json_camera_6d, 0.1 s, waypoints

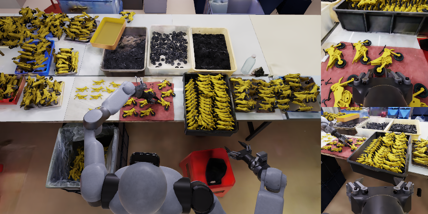R 409 213 1113, -29 -36 88, 94 -29 19, 90. L -13 -43 1472, 69 27 67, 14 86 -49, 33. Camera 1274, 1 -49 -87
{"right": {"position": [0.409, 0.213, 1.113], "rotation": [-0.185, -0.886, -0.425, 0.939, -0.288, 0.190], "gripper": 0.090}, "left": {"position": [-0.013, -0.043, 1.472], "rotation": [0.706, -0.436, -0.558, 0.142, 0.859, -0.492], "gripper": 0.033}}

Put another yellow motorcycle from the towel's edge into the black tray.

{"right": {"position": [0.409, 0.213, 1.113], "rotation": [-0.185, -0.886, -0.425, 0.939, -0.288, 0.190], "gripper": 0.090}, "left": {"position": [-0.012, -0.063, 1.437], "rotation": [0.707, -0.436, -0.557, 0.145, 0.860, -0.490], "gripper": 0.018}}
